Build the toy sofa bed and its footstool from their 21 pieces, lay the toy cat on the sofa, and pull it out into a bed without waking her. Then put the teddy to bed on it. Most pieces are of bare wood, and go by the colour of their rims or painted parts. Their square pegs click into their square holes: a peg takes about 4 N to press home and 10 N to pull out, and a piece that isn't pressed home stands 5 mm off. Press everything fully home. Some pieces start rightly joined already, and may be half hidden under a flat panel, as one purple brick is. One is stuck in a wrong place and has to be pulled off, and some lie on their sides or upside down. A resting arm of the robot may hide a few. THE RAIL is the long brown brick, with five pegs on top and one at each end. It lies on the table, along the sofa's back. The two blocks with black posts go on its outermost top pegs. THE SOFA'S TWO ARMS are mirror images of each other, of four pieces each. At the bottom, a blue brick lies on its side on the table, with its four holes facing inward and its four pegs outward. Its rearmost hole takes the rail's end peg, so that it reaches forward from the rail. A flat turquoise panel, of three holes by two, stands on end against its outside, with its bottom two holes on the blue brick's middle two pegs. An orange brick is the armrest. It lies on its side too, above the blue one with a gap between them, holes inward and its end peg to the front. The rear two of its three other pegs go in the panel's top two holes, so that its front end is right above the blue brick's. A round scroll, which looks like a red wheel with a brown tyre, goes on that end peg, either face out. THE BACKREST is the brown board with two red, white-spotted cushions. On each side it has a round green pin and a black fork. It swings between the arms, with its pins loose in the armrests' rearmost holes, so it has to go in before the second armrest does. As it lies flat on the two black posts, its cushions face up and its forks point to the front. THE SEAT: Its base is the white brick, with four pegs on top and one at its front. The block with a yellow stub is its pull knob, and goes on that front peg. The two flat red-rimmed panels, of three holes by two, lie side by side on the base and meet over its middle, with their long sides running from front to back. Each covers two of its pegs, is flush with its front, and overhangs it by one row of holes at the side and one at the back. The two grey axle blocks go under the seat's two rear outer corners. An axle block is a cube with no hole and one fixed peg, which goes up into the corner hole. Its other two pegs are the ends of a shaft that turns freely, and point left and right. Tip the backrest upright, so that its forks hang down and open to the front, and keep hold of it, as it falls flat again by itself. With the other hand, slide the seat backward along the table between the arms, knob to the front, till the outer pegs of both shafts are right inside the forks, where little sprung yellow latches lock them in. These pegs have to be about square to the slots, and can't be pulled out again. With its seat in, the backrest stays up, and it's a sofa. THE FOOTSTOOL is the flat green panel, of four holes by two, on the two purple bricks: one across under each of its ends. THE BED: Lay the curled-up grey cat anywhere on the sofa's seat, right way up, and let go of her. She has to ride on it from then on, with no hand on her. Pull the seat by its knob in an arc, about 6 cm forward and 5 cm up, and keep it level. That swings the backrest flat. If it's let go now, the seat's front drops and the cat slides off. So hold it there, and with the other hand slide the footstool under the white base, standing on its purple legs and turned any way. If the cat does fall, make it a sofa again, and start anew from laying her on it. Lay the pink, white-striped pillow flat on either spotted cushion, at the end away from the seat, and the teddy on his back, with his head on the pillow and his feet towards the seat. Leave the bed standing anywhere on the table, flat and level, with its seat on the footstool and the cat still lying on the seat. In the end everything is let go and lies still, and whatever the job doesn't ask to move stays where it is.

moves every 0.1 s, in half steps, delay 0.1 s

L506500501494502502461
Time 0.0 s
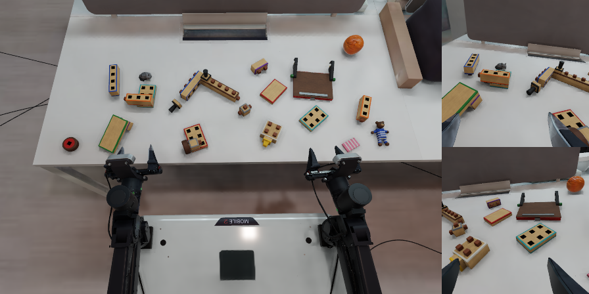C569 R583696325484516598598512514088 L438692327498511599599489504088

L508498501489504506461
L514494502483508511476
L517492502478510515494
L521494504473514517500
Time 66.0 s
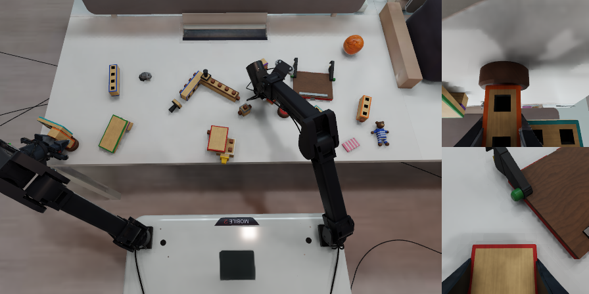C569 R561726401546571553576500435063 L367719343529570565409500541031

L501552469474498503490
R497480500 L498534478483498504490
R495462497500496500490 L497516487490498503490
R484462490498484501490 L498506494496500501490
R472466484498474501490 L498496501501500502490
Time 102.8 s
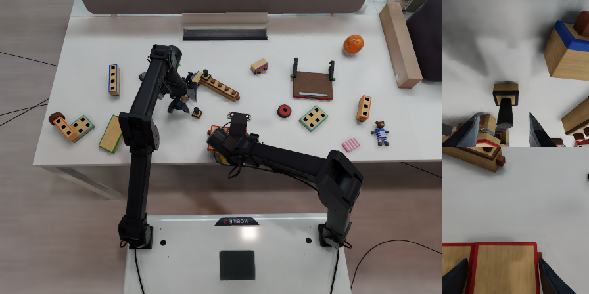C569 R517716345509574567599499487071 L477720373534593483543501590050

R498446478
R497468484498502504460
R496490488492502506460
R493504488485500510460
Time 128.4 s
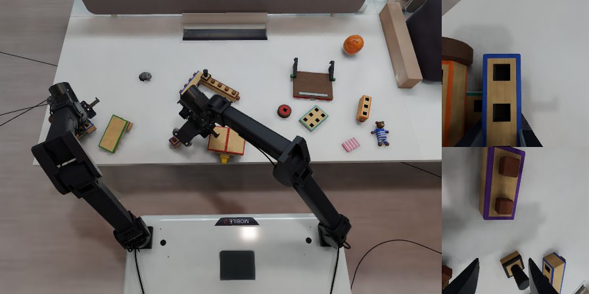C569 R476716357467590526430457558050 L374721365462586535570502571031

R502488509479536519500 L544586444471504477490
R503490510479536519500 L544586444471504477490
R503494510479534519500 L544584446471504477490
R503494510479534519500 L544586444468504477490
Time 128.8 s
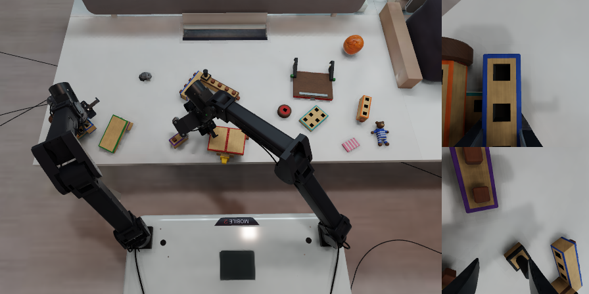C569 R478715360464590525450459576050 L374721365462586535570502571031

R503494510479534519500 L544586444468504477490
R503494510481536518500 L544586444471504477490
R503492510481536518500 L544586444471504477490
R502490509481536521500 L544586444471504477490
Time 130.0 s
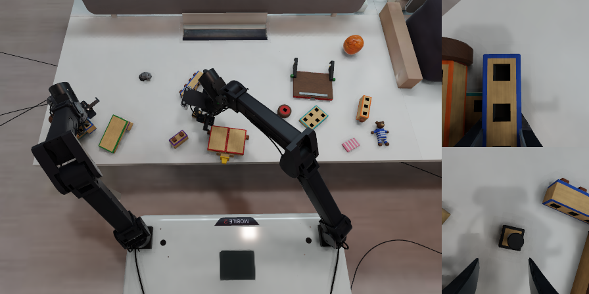C569 R484714368457587523521485597050 L374721365462586535570502571031

R502504506479530512500 L544586444471502477490
R497506503483520508500 L544584444471504477490
R494508502489512506500 L544586444471504477490
R492512499492506506500 L544586444471504477490
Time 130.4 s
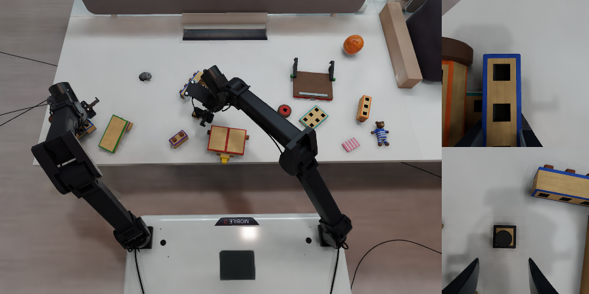C569 R485715370457588522538496593050 L374721365462586535570502571031

R492510499494504505500 L544586444468504477490
R493504501497502505500 L544586444468504477490
R494500499 L544586444471504477490
R494496499 L544586444471504477490
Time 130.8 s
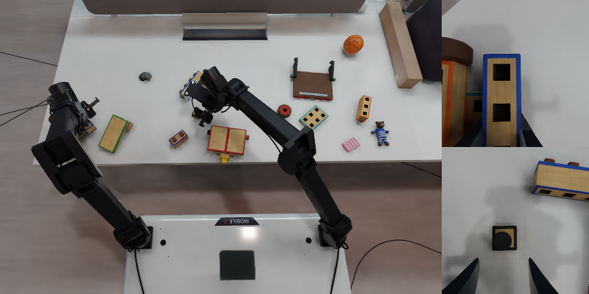C569 R485717370457588521540498591050 L374721365462586535570502571031

R493494498 L544586444470504478490
R493494498 L544586444468504477490
R493496498 L544586444468504477490
R496496498 L544586444471504477490
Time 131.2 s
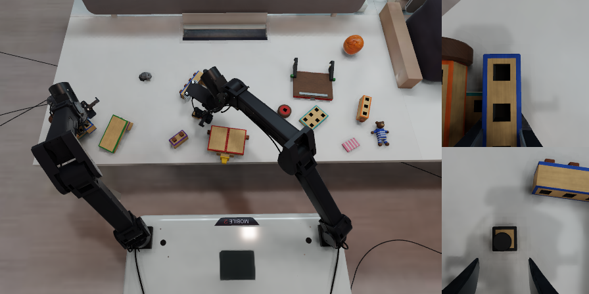C569 R484717370456588520540499591050 L374721365462586535570502571031

R497496500 L544586444471504477490
R498494501 L544586444470504478490
R500494500 L544586444468504477490
L544586444468504477490
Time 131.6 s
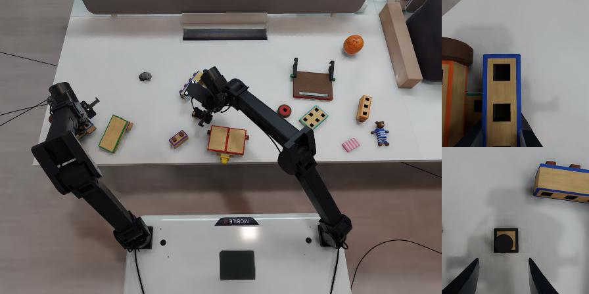C569 R484717370455587520540500592050 L374721365462586535570502571031

L544586444471504477490
L544586444471504477490
L544586444468504477490
L544586444468504477490
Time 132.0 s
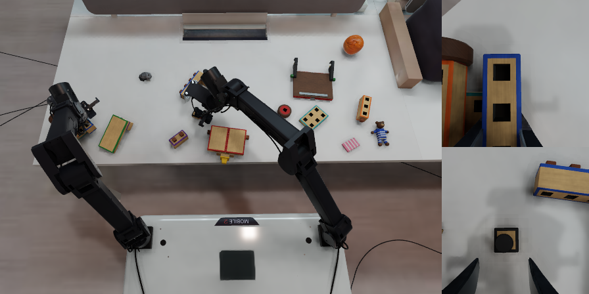C569 R484717370455587520540500592050 L374721365462586535570502571031

L544586444471504477490
L544586444471504477490
L544586444471504477490
L544586444468504477490
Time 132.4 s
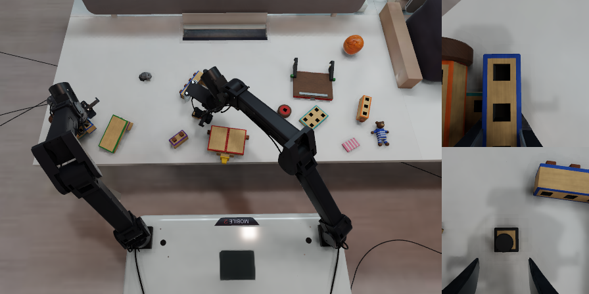C569 R484717370455587520540500592050 L374721365462586535570502571031

L544586444468504477490
L544586444468504477490
L544586444471504477490
L544586444471504477490
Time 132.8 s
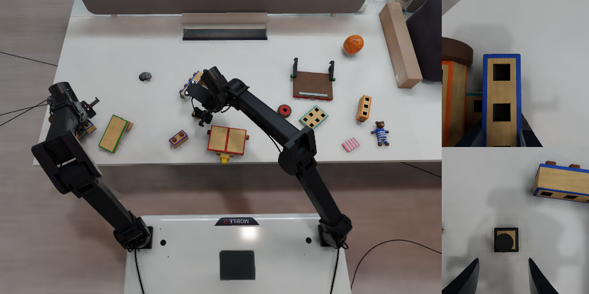C569 R484717370455587520540500592050 L374721365462586535570502571031

L544586444471504477490
L544586444470504475490
L544586444468504477490
R491516502 L536560458478504482490
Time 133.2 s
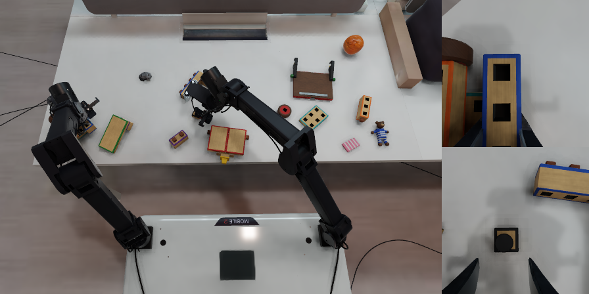C569 R484717370455587520540500592050 L374721365462586535570502571031

R485530504 L524534473486502488490
R487530503 L526536471484502487490
R484544503 L519522479488502492490
R481550508 L511504491495504497490
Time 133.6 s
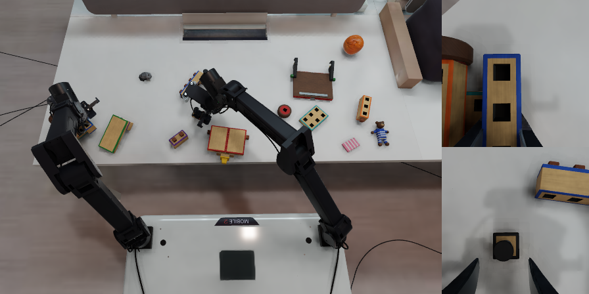C569 R482720371455587520540500592050 L374721364463586535570502571031

R482548507 L511508491495504497490
R490536503 L511510494496502495490
R494516502 L510510497496502495490
R495508504 L509510498496502495490
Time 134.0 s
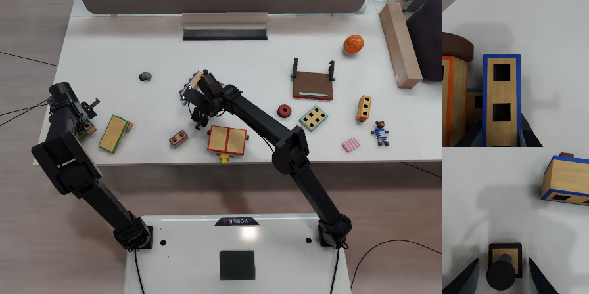C569 R480726371455587520540500592050 L374721364463587533571503571031

R498510501 L507510497
R500512500 L505510496
R500514497 L506510495
R500514497 L511510494
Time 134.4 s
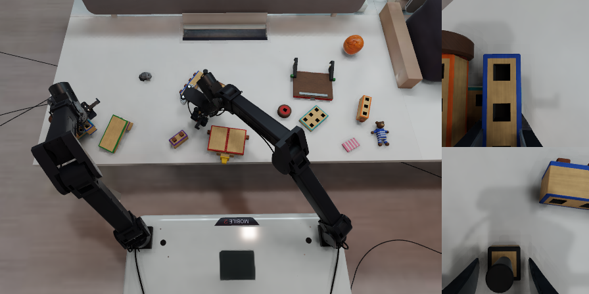C569 R480726372454586520540500592050 L375721363464587533571503571031

R500510500499500498460 L513510497
R500508500499500498460 L516510500
R500504500499500498465 L511510504
R502502499499500498470 L507510505
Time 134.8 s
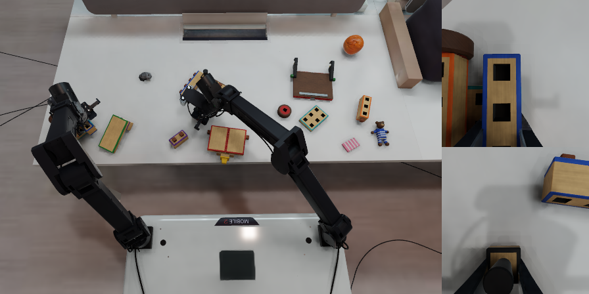C569 R480727372455587520540500592031 L375721363464587533571503570031

R502502499500500500470 L500510503
R502502499500500500470 L496510498
L501516492496502495490
L508524491495502494490
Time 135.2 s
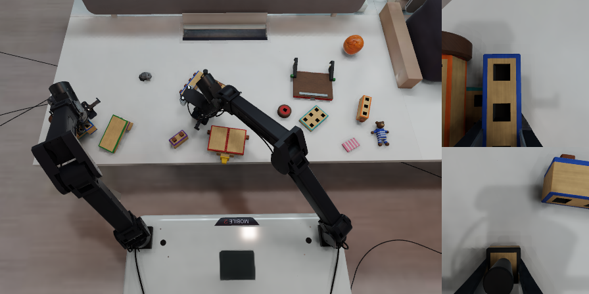C569 R479727372454587520540500592031 L375721364464587533571503571031

L516534485491502492490
L521544478487502490490
L526554471486502488490
L531562468483502485490
L532568464481502482490
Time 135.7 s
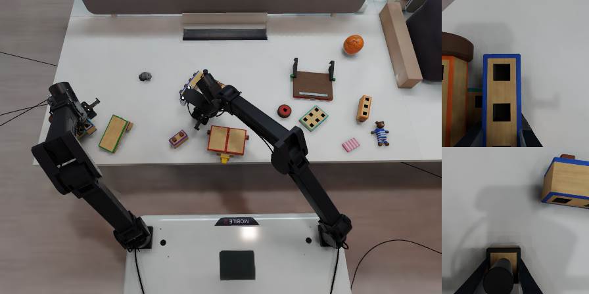C569 R479727372454587520540500592031 L374721364463587533571503571031

L531566462479502484490
L534570460478504482490
L536574456477504480490
L539578453475504479490
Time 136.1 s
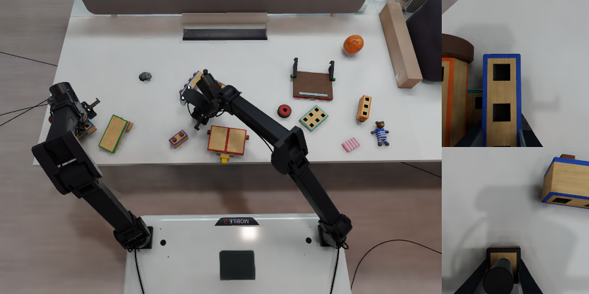C569 R479727372454587520540500592031 L374721364462586534571503571031

L542582451474502477490
L543586448473504476490
L544588446471504477490
L544588446473504476490
L543586448473502476490
L543586448473502476490
L543584448473504476490
L543584448473504476490
L543584448473504476490
L543586448473504476490
L543586448473504476490
L544584449473502476490
L544584449473502476490
L543584448473504476490
R504480502503500500490 L532558464481504482490
R507462505505502503490 L521530481488502489490
R528452519507506505490 L516520487492502491490
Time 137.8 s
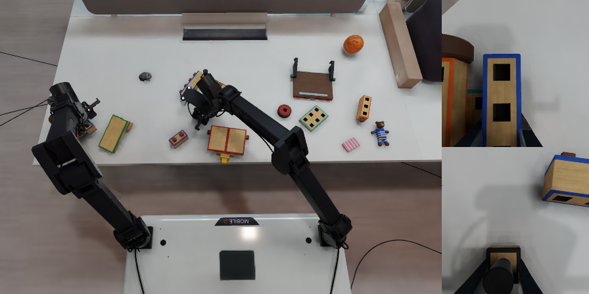C569 R480727371455587519540500592031 L374721364462586534571503571031

R541444539509508508490 L509508495496502495490
R533448541509506508490 L509508495
R537458542508504507490 L510510497498502494490
R543462537505502506490 L510510500
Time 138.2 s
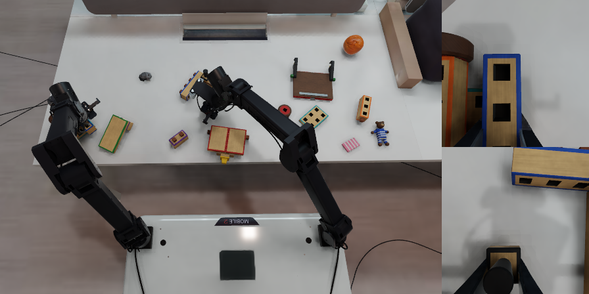C569 R489722376457587522545500589031 L374721364463587533571503571031

R547458539505502506490 L510510500
R552456543507504505490 L510512500
R554458541505504503490 L510510500
R547456539505504506490 L513510500
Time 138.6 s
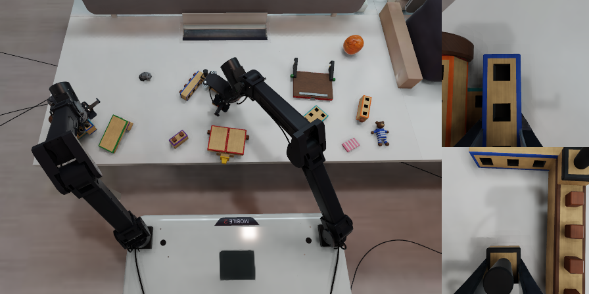C569 R501719382459588523549500587031 L374721364463587533571503571031

R523462525506500508490 L511510501
R518468522507500505490 L509510498
R516468520507498505490 L509510498
R522468524507500505490 L509510498
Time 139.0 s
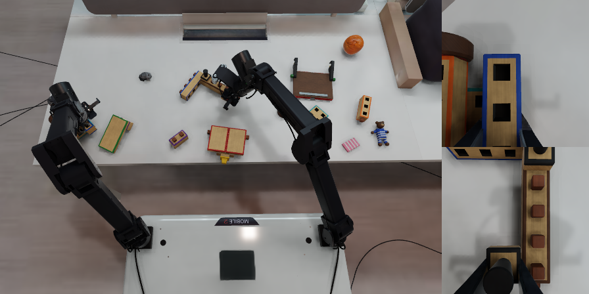C569 R508717386460589523551500586031 L374721364463587533571503571031

R520474525507500505490 L509508498
R515474522508500507490 L507508499
R503476516506498508490 L507508497
R497480515506498508490 L506508498
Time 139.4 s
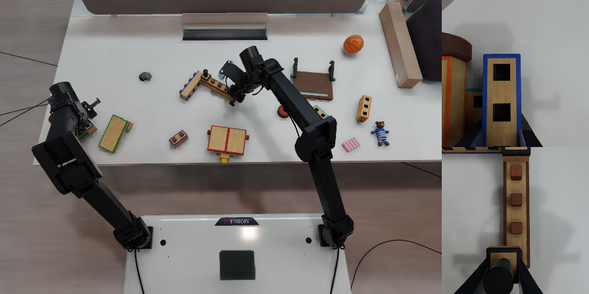C569 R514716388461589524553501585031 L375721364463587534571503570031

R497484515508498507490 L506508498
R498492514507498505490 L505506496
R500492516507498505490 L505506496
R501492517507500505490 L505506496
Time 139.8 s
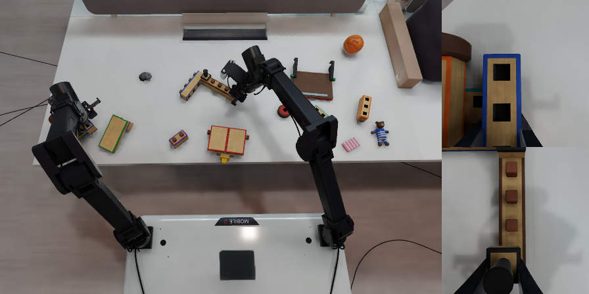C569 R515716389460589524553501585031 L375721364463587534571503570031

R498492514507500505490 L505506496
R496490511505500503490 L505506496
R496490508505500503490 L505506496
R496490508505498503490 L505506496
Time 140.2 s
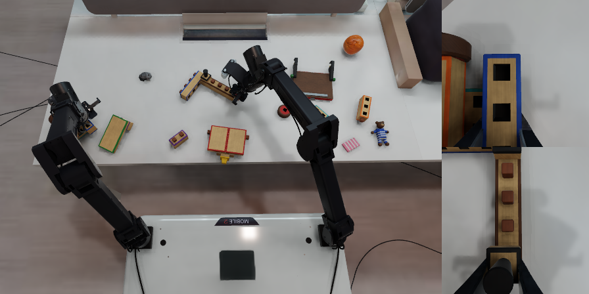C569 R516716390459588525553501585031 L375721364463587534571503570031

R496492508505498503490 L505506496
R496490508 L505506496
R496492508 L505506496
R497492505 L505506496
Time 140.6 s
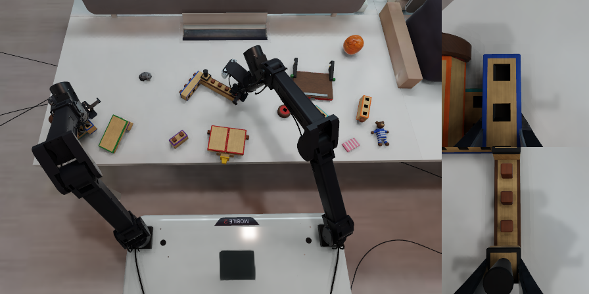C569 R516716390459588525553501585031 L375721364463587534571503570031

R497492505 L505506496
R497494503 L505506496
R497494503 L505506496
R498496501 L505506496
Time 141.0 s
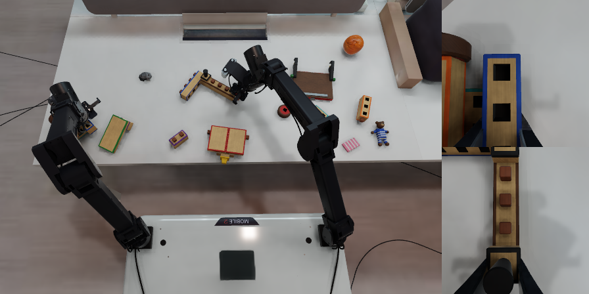C569 R516716391458587526553500585031 L375721364463587534571503570031

R497496500 L505506496
L505506496
L505506496
R499502498 L499506496
R497506500 L496506495
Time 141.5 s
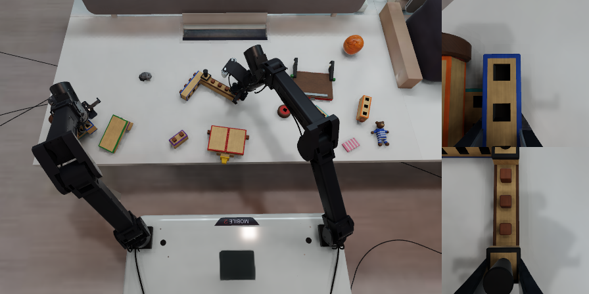C569 R515716391458587526553500585031 L375721364463587534571503570031

R499508498 L496504495
R500510497499500498490 L497504497
R505508496 L496506495
R507508497497502497490 L495506497
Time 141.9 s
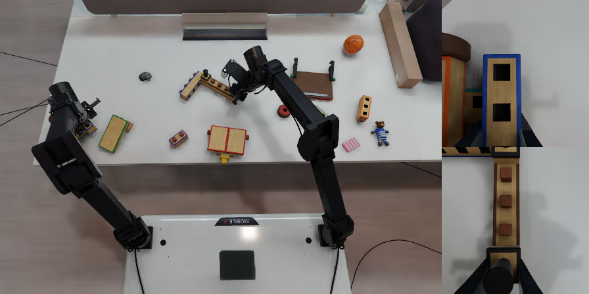C569 R515717391457587526552500585031 L375721364464587534571502570031

R504508499 L495504497
R502506499 L495500497
R500508497 L492494499
R498512494 L493494498
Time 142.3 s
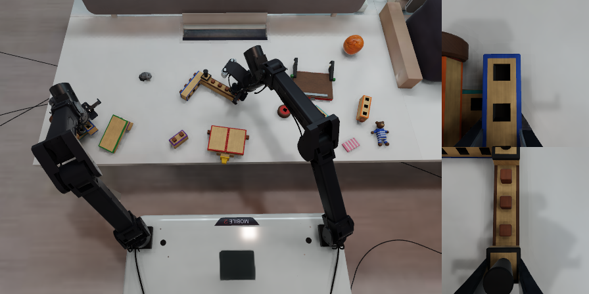C569 R515716391457587526552500585031 L375723364466588533572501570031

R502512493 L493494498
R508510494 L494496499
R508510494 L494496499
R508510494 L494496499
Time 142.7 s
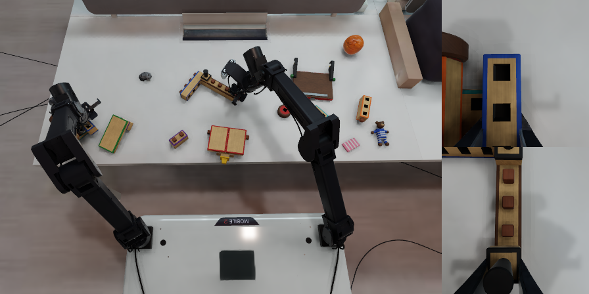C569 R515716390457586527552499585031 L375723364466588533572502570031

R507510497496502495490 L494496499
R507510497496502495490 L494496499
R507510497 L494498499
R504512499 L494498499
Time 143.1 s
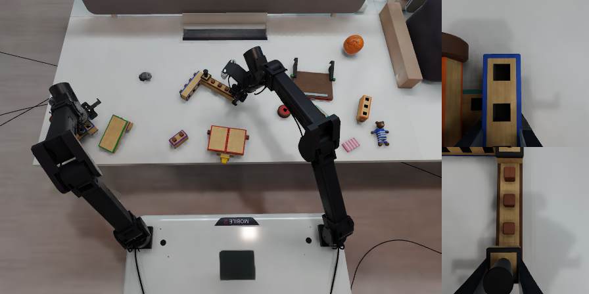C569 R515716390458587526552500585031 L375723364466588533572501570031

R504510499 L494498499
R503508500 L494498499
R502508499 L496498498
R503508497
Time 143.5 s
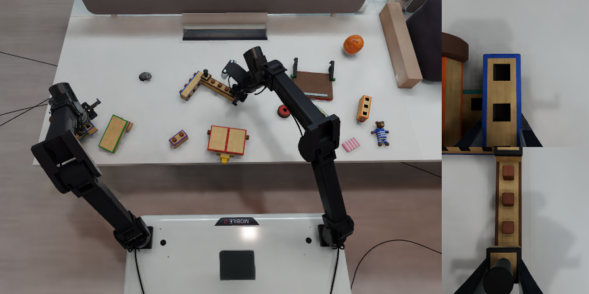C569 R515716390458587526552499585031 L375723364466588533572502570031

R503508497
R503506497
R503506497
R503506497
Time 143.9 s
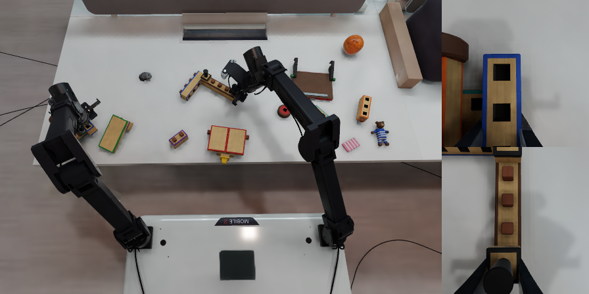C569 R515716390458587526553499585031 L375723364466588533572502570031

R503506497
R502506496
R502504496
R502506499 L509514492496500498490
R501508502 L516530482491500495490
R501506502 L516528482491500495490
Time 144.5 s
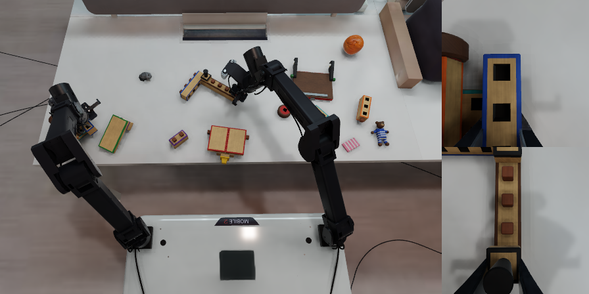C569 R515716390458587526553499585031 L375723363465588533571502570031

R501506502 L521538475487502490490
R501506502 L526546469484502487490
R501506502 L530552463482502487490
R501506502 L531552465482502487490
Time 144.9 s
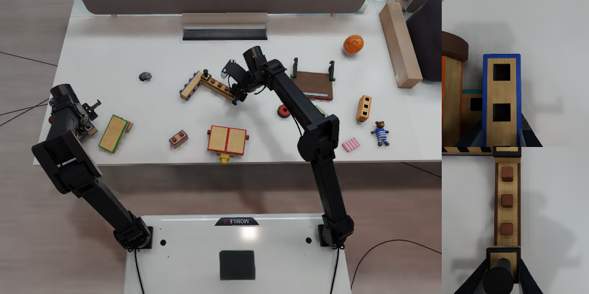C569 R515716390458587526553500585031 L375723363464587534571503570031

R503506500 L533554461479502484490
R501494502 L533554461479502484490
R500494500 L535558457478502482490
R498494501 L538562454475502482490
R498494501 L540566450474502480490
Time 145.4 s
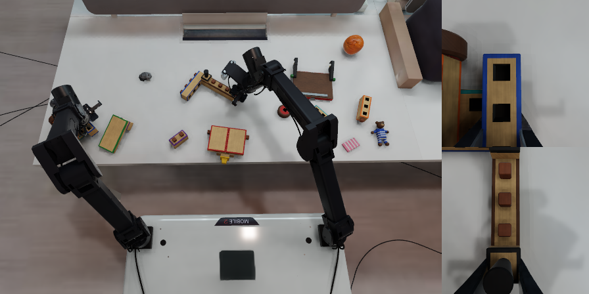C569 R516718390459588526553500585031 L375724363464587533571503570031

R500496503 L541568449474502480490
L541568449474502480490
L541568449474502480490
L540568450474502480490
